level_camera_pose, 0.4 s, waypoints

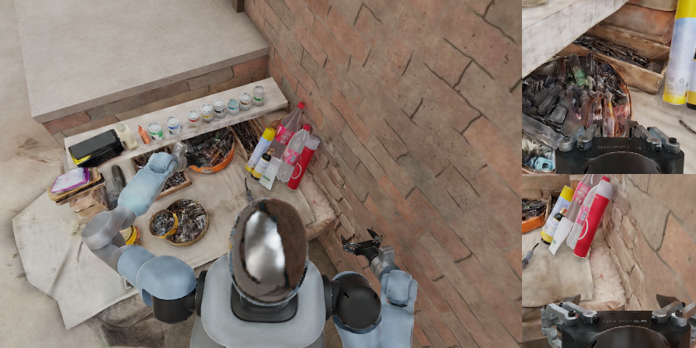R 376 1139 419, -17 59 79, 97 -3 23, 104. L -222 1242 813, 44 69 57, 80 -1 -60, 30. Camera 1375, 2 86 51, 100 -2 0
R594785355483559579597497523104 L445810453544569557580499440030

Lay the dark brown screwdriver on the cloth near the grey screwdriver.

L437811458547569555576500435029
